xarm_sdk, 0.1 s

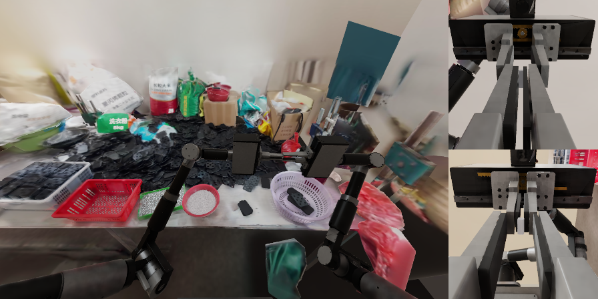R 520 -214 396, 7 100 0, 0 0 -100, 14. L 522 -190 395, -7 -100 1, 0 1 100, 2. Base. Camera 142 1 716, 80 0 -61, 0 -100 0
right.set_servo_cartesian([520.1, -214.0, 395.8, -89.9, 0.0, -3.7])
right.set_gripper_position(143)
left.set_servo_cartesian([521.9, -190.0, 394.8, 89.6, 0.0, -4.1])
left.set_gripper_position(22)
base.move(0.0, 0.0, 0.0)

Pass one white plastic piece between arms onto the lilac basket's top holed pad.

right.set_servo_cartesian([520.9, -213.5, 395.1, -90.1, 0.1, -3.9])
right.set_gripper_position(66)
left.set_servo_cartesian([521.8, -190.2, 394.4, 89.7, 0.0, -4.1])
left.set_gripper_position(0)
